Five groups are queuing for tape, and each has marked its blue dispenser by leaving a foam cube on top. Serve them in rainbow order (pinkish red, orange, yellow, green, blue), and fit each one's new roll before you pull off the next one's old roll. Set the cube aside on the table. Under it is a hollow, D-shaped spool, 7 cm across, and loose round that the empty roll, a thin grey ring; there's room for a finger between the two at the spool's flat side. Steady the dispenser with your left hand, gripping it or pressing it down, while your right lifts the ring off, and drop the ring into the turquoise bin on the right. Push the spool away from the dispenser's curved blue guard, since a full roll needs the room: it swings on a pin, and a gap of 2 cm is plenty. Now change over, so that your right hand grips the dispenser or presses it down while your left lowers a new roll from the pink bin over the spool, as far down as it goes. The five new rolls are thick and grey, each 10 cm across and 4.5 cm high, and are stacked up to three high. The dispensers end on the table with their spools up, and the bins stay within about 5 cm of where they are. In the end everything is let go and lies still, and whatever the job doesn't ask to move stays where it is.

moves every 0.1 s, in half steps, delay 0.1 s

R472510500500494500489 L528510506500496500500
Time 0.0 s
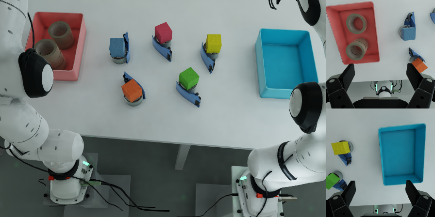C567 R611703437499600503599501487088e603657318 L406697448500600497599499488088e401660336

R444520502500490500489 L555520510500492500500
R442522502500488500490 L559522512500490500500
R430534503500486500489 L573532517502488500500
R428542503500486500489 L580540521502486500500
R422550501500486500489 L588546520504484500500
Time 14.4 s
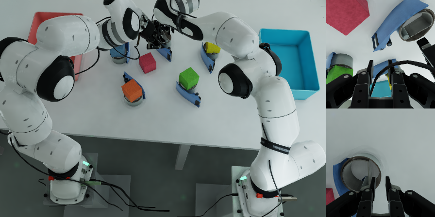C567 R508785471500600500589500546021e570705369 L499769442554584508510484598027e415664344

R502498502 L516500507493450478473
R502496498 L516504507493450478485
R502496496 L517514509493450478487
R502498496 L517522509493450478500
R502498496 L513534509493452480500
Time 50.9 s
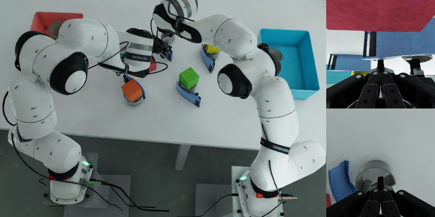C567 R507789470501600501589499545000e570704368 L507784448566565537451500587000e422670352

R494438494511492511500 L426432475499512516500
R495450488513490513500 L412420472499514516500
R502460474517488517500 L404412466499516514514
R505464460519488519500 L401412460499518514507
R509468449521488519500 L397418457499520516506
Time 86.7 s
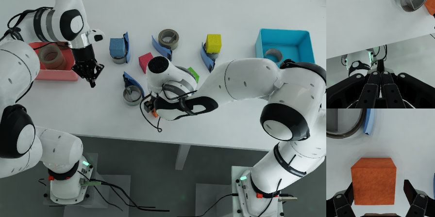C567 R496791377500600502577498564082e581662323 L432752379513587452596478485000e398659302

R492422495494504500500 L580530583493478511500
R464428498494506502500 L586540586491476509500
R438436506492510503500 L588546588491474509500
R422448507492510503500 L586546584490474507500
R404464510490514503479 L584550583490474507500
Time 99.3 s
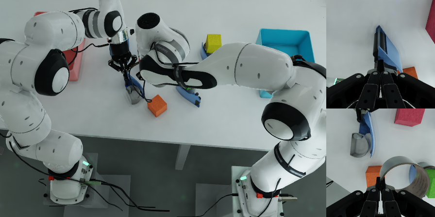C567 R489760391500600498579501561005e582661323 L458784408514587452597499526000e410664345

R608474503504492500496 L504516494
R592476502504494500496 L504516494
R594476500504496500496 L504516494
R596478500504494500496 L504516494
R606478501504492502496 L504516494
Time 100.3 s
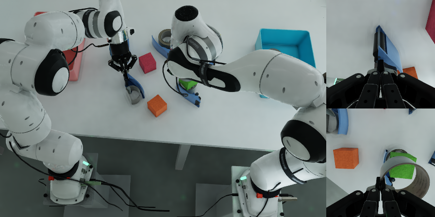C567 R519756396501600499573500568005e593656308 L458784408514587452597499526000e410664345

R588482496502494502496 L504516494
R592482494502494500496 L504516494
R602482495502492500496 L504516494
R586484492502494502496 L504516494
R590484492502494502496 L504516494
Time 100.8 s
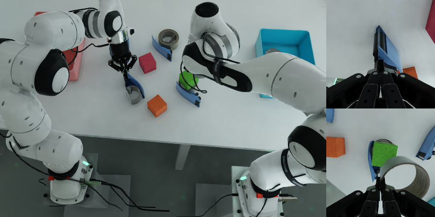C567 R533754399501600499570500571005e597656303 L458784408514587452597499526000e410664345

R592484492502494502496 L504516494
R602484493502492502496 L504516494
R584486490 L504516494
R586486490502494500496 L504516494
R590488490502494500496 L504516494
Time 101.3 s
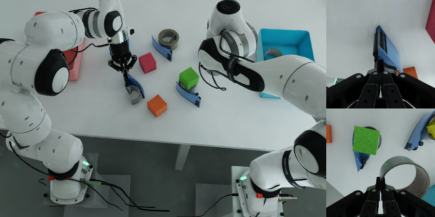C567 R548754401500600499568500574005e600655298 L458784408514587452597499526000e410664345

R602488493502492500496 L504516494
R586490492502494500496 L504516494
R590490492502494498496 L504516494
R594490494502492498496 L504516494
R606492495504490496496 L504516494
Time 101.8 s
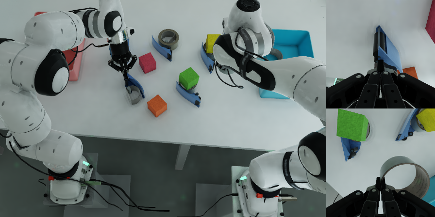C567 R562753403498600499565502576005e603656294 L458784408514587452597499526000e410664345

R590492492504492496496 L504516494
R594494492504492496496 L504516494
R596494494504490496496 L504516494
R608496497504490494496 L504516494
R588496494504492494496 L504516494
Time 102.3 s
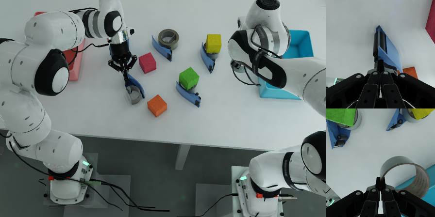C567 R576754405498600499561503579005e605656293 L458784408514587452597499526000e410664345

R590498494504492496496 L504516494
R592502494504490496496 L504516494
R604504497504490496496 L504516494
R586502494504492496496 L504516494
R586504494504492496496 L504516494
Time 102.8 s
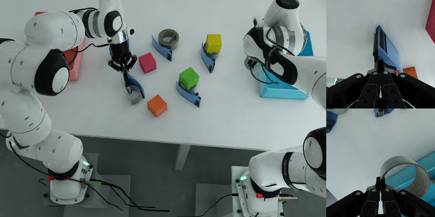C567 R592755407498600498558503581005e606656293 L458784408514587452597499526000e410664345

R588508496504490494496 L504516494
R598514499504490494496 L504516494
R580512497504492494496 L504516494
R582522499502492496496 L504516494
R584530502502490494496 L504516494
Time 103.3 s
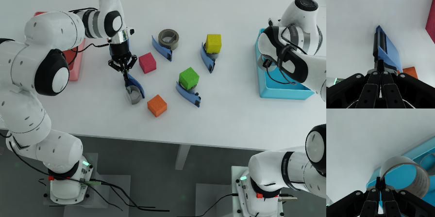C567 R606757408498600500555501583005e608656293 L458784408514587452597499526000e410664345

R595538506500490494496 L504516494
R576534503500492494496 L504516494
R562550502498492494496 L504516494
R548562501498492494496 L504516494
R542568499498492494496 L504516494
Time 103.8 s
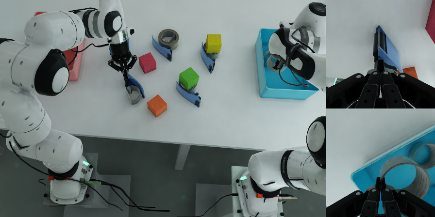C567 R618763409497600501552501586005e609656296 L458784408514587452597499526000e410664345

R538564497498492494496 L504516494
R530554496498494494496 L504516494
R522544497500496494496 L504516494
R516536495500496494496 L504516494
R514530493 L504516494
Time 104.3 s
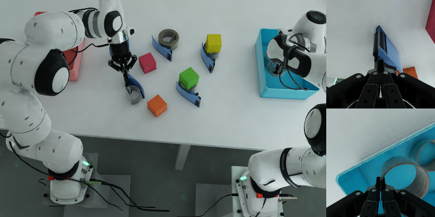C567 R621773410498600500550501587005e609656302 L458784408514587452597499526000e410664345

R514526493 L504516494
R514524493 L504516494
R514524493 L504516494
R514524493 L504516494
R514520493 L504516494
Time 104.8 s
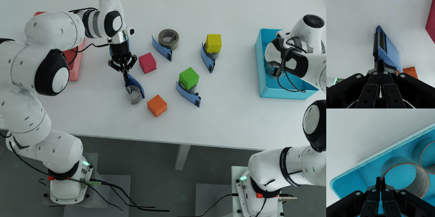C567 R621777410499600501550500587005e608656304 L458784408514587452597499526000e410664345

R512514495 L504516494
R512510495 L504516494
R512506495 L504516494
R512504495 L504516494
R512504495 L504516494
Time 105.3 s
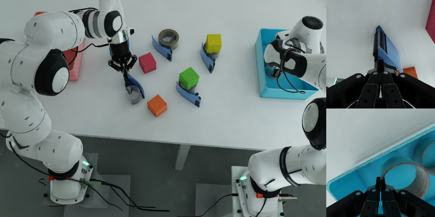C567 R621779410499600500550500587005e608656306 L458784408514587452597499526000e410664345

R510504495 L504516494
R506504496 L504516494
L504516494
L504516494
R496500500 L504516494
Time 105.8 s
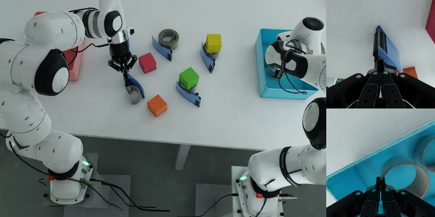C567 R623779409500600500549500587005e608656305 L458784408514587452597499526000e410664345

L504516494
L504516494
L504516494
L504516494
R500498500500502500516 L504516494
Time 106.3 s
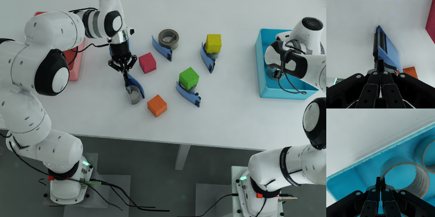C567 R623779409500600500548500588005e609656306 L458784408514587452597499526000e410664345

R500498500500502500516 L504516494
R500498500500502500516 L504516494
L504516494
L504516494
L504516494
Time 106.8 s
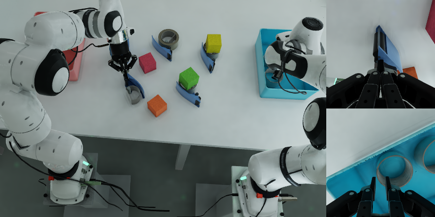C567 R623779409500600500548500588020e609656306 L458784408514587452597499526000e410664345

L504516494
L504516494
L504516494
L504516494
L504516494
R498468500 L504516494
